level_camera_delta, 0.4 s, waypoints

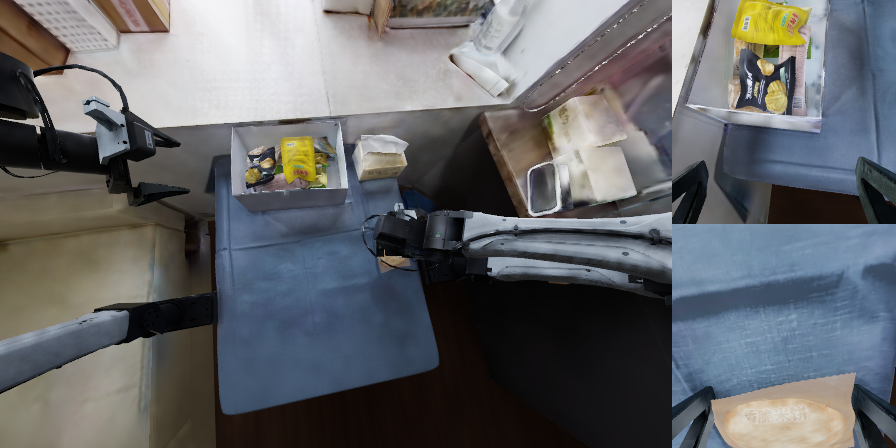R 206 555 49, 0 100 -1, 100 0 -4, 90. L -294 356 187, 61 75 25, 26 11 -96, 97. Camera 569, 6 98 21, 100 -6 0

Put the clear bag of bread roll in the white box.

R500500500500500500491 L500502500499500500501
